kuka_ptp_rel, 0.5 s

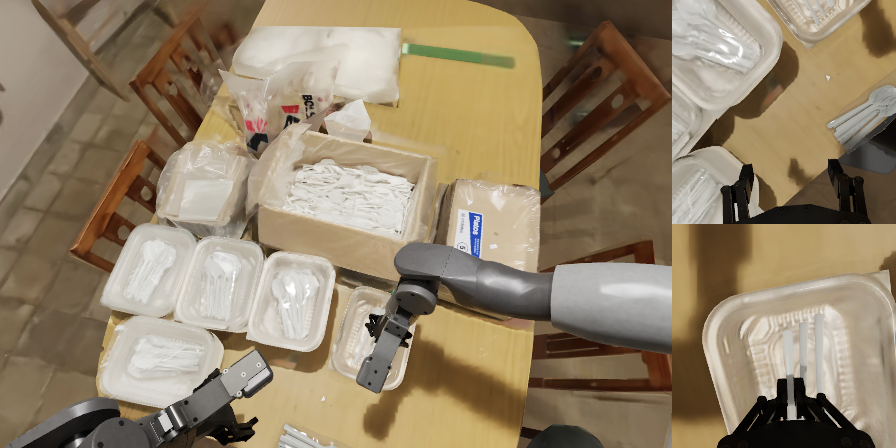R joints 83 54 -119 -101 2 -3 53, 302 -202 31, -16 20 -97, 71 70 3, 6. L joints -89 52 101 -129 -95 61 13, 285 65 166, 10 -33 -94, -95 -30 0, 72. Camera 251 -87 803, 39 -14 -91, -33 -94 0

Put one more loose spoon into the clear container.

R: PTP_REL {A1 0.46, A2 0.29, A3 0.11, A4 -0.43, A5 0.19, A6 0.10, A7 0.31}
R: GRIP(21.5)
L: PTP_REL {A1 -0.09, A2 -2.42, A3 2.49, A4 -0.27, A5 12.04, A6 -0.68, A7 -10.81}
